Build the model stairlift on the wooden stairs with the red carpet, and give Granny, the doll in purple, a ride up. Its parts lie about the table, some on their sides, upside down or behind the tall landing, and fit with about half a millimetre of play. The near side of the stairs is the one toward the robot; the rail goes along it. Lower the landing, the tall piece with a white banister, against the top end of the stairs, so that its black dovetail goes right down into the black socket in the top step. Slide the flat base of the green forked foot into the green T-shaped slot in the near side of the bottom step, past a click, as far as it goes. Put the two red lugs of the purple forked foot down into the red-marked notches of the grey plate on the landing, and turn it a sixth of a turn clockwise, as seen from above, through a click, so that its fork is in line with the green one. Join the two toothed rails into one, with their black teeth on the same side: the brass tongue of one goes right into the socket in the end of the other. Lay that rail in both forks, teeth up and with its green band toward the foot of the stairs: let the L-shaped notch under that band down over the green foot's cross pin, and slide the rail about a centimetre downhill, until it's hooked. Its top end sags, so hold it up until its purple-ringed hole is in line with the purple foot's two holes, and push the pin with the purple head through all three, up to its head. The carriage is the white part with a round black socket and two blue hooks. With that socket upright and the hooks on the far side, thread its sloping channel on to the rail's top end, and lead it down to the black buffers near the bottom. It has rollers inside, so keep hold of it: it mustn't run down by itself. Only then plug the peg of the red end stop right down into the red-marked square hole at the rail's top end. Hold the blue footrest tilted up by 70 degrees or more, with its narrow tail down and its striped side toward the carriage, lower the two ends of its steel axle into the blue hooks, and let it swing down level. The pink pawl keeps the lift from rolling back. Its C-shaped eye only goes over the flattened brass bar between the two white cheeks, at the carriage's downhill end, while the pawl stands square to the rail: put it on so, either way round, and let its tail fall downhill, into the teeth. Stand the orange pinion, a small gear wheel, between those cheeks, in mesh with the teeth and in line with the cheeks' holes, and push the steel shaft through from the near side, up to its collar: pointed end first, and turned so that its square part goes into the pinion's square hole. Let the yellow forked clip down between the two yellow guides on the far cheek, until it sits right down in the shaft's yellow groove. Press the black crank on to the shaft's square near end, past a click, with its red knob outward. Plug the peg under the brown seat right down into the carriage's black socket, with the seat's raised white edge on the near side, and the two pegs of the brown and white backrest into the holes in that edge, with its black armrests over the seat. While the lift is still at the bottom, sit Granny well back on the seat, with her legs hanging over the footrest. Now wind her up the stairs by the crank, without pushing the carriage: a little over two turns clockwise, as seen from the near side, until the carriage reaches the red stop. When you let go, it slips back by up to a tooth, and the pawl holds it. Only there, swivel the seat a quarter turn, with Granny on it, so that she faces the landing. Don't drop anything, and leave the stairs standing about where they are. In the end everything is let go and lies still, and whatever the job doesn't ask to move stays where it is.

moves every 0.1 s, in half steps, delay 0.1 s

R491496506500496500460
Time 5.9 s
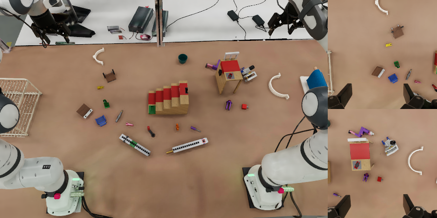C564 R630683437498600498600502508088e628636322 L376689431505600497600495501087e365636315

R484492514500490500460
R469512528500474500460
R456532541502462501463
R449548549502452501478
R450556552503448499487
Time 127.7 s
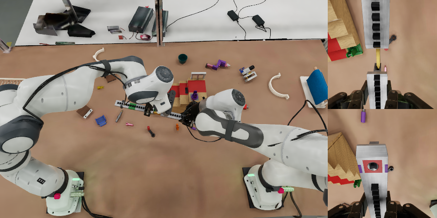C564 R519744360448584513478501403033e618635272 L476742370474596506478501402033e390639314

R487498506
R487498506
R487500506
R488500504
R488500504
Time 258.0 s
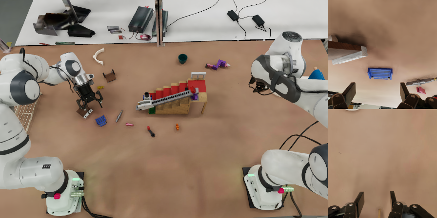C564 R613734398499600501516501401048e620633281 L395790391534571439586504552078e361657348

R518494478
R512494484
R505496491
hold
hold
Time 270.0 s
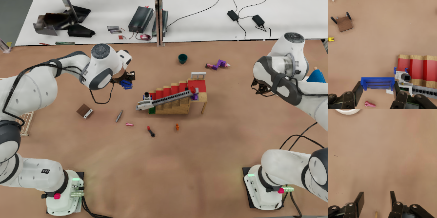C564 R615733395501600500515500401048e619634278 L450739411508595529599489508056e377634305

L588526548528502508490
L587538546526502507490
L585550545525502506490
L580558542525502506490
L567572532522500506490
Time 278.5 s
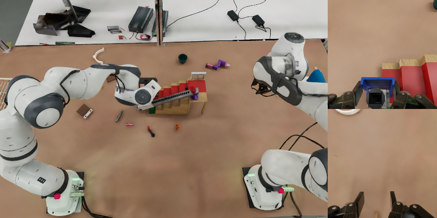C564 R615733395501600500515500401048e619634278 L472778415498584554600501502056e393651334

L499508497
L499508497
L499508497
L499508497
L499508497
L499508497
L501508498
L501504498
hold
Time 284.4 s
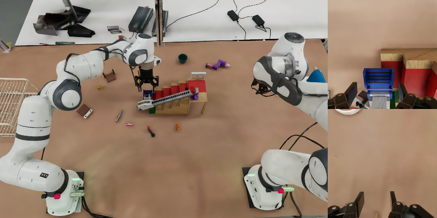C564 R615733395501600500515500401048e619634278 L472782422499595468600501500073e394686360

L502464513
L504454516
L506448520
L511460516
L514476511
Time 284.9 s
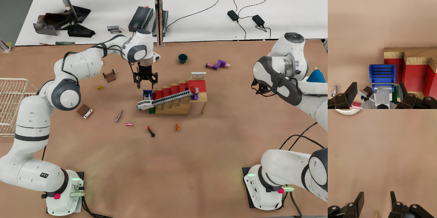C564 R615733395501600500515500401048e619634278 L470775424498595469600502499073e394684359

L516492505
L516500500
L516502500
L514502504
L512504507
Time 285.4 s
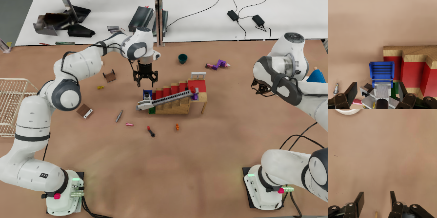C564 R615733395501600500515500401048e619634278 L471773424498595468600502499073e394685359

L509506508
L505508508
L501506505
L499504502
hold
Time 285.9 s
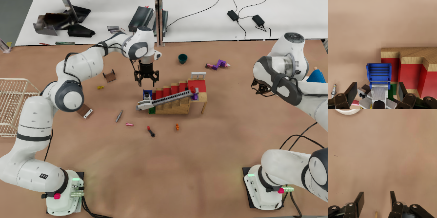C564 R615733395501600500515500401048e619634278 L472774425499595468600501500073e396687359

L499496497
L499496497
L498496499
L498496499
L498496499
L498496499
L498496499
L498496499
L498496499
L498496499
L498496499
L498496499
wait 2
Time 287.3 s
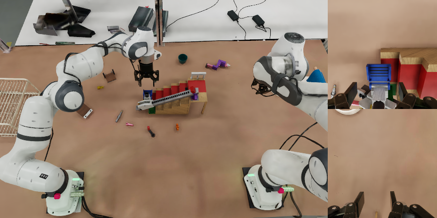C564 R615733395501600500515500401048e619634278 L473773425499595468600501500073e396687359

L498502496
L498502496
L498502496
L498480496501504503460
L496456495501508503460
L494426482504522505460
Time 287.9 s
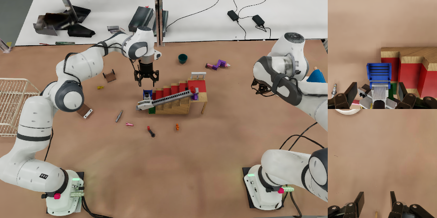C564 R615733395501600500515500401048e619634278 L472772424498594467600502499058e396685358

L494406475508534507471
L491400464511544509487
L485404458513550513500
L479422450514552516500
L473438444513554517500
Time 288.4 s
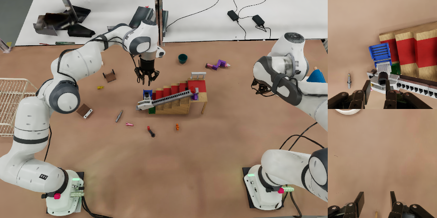C564 R615733395501600500515500401048e619634278 L472754417488595472596504473029e397675353

L470458437510554518500
L468470434507554519500
L468482434506554520500
L468490434506556520500
L469496435505556519500
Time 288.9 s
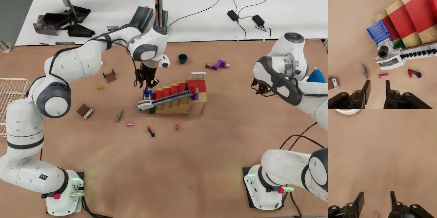C564 R615733395501600500515500401048e619634278 L469747402471593480581513443029e396664346

L471498436505554519500
L472504438502554520500
L474508439501554522500
L478518444499554521500
L480528448499554521500
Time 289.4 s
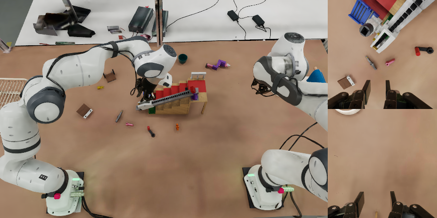C564 R615733395501600500515500401048e619634278 L465749387455588489556518419029e396658340

L483538455496554521500
L486546461495552523500
L490556470493552524500
L496564476491550523500
L502578485488550523500
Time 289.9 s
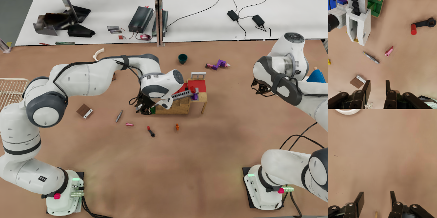C564 R615733395501600500515500401048e619634278 L461756377441581499528519406029e399657337

L508590491485548524500
L510600492484546526500
L512606491484544526500
L516582496489532519500
L515576498489526514500
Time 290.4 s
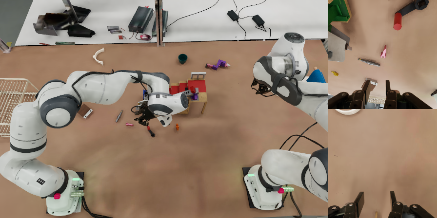C564 R615733395501600500515500401048e619634278 L458773371429570510495510401029e407664339

L514566504490524513500
L515560509490522513500
L516554508494520510500
L517548510496514507500
L516542512500510504500
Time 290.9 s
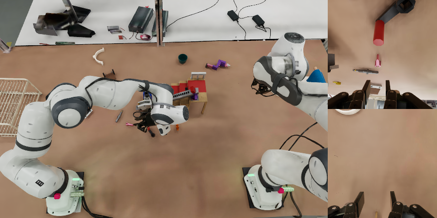C564 R615733395501600500515500401048e619634278 L456782370425565514484502401029e411670341

L516536517501508503500
L516532517502506501500
L516530517500506500500
L517532515501506498500
L517532515501506498500
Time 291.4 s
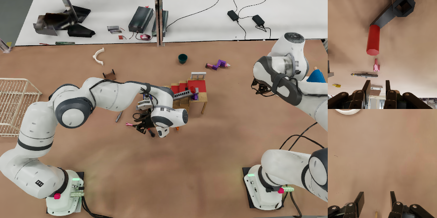C564 R615733395501600500515500401048e619634278 L454786370424563514482501402029e412673342

L519532514501506498500
L521528512502506497500
L522526513502506497500
L525522513502506497500
L525520513503506495500
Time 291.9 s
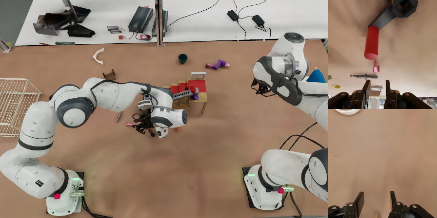C564 R615733395501600500515500401048e619634278 L453788370423562514482500402029e413674343

L525520513503506495500
L525520513503506495500
L523518509
L517514506
L511508505
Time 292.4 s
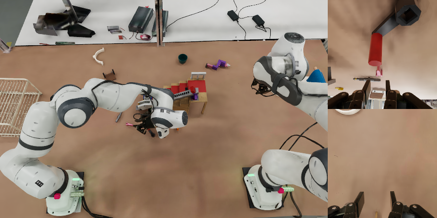C564 R615733395501600500515500401048e619634278 L455789371425563517479501402029e413675343

L507504504
L502500504
hold
L497496501
L498496499
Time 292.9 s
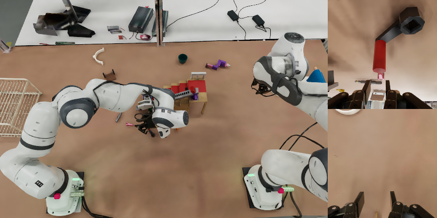C564 R615733395501600500515500401048e619634278 L457791372425564517479502402029e414676343

L497496498
L497496498
L497496498
L497496498
L497496498
L497496498
L497496498
L497496498
L497496498
L497496498
L497496498
L484508500
L472516504
L461526507
L456530511
L464528513
L471524513
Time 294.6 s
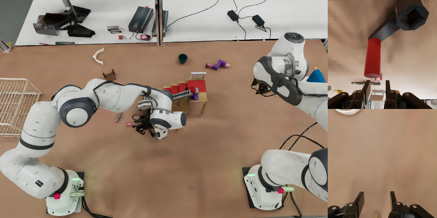C564 R615733395501600500515500401048e619634278 L452793371424562516479500402029e413676344

L478520513503498495500
L482518510503498495500
L485516510504500493500
L487516511504500493500
L485516510506500494500
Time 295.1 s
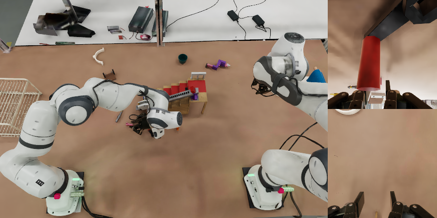C564 R615733395501600500515500401048e619634278 L448797372424563515479499402029e411677345

L488512509506498494500
L490510508506498494500
L492508509506498494500
L495506509506498494500
L496504507506498494500
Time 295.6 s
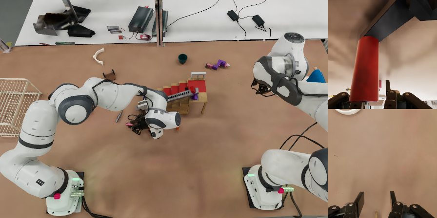C564 R615733395501600500515500401048e619634278 L446798373424563515479498402029e410676346

L496504507506498494500
L498504508506498494500
L497502505505498496500
L497500505
hold
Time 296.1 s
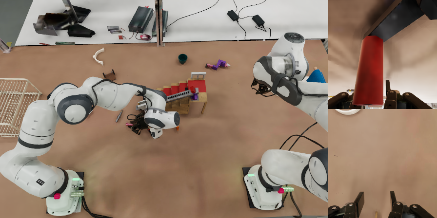C564 R615733395501600500515500401048e619634278 L446799373425564516480500402029e410676346

hold
hold
hold
hold
L501500498500500500470
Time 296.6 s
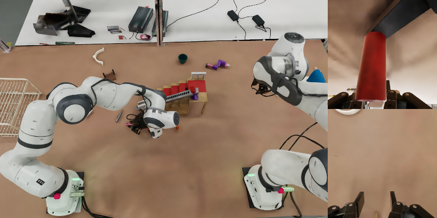C564 R615733395501600500515500401048e619634278 L446799374425564516480501402029e409675346

L501500498500500500470
L501500498500500500471
L501500498500500500486
L501500498500500500493
L501500498500500500493
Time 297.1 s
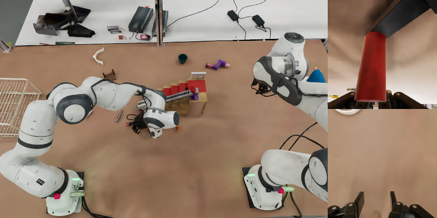C564 R615733395501600500515500401048e619634278 L446799374425564516480501402007e409675346

L501500498500500500493
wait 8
L501494498
L501490498
L501480498
L500472500
L497464501
L496456500
L492452498
L490448497
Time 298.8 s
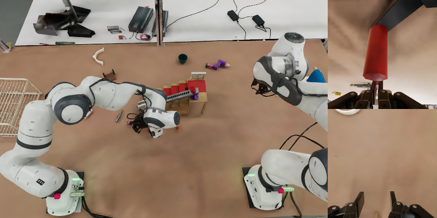C564 R615733395501600500515500401048e619634278 L447795374426565518479503402007e409673345

L487442494488500500493
L487436494479502496493
L485436498466508491493
L485440502455510485493
L487446506451514480493
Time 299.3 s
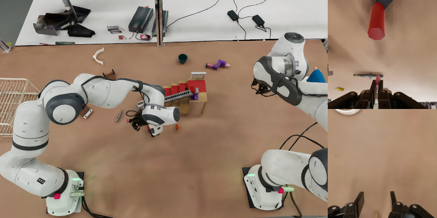C564 R615733395501600500515500401048e619634278 L448785374429569515475496403007e403666343

L489454507449516476493
L491460504450518474493
L493462500451520473493
L496464500452522471493
L496462500455524470493
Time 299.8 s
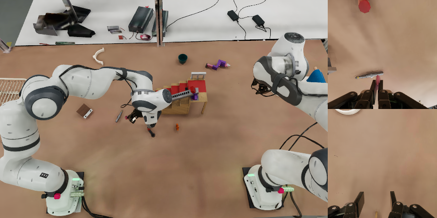C564 R615733395501600500515500401048e619634278 L447779376440580503464476410007e392659343

L497462501456524469493
L498462503457524467493
L499462506460526466493
L501462510461526464493
L503464511462526463493
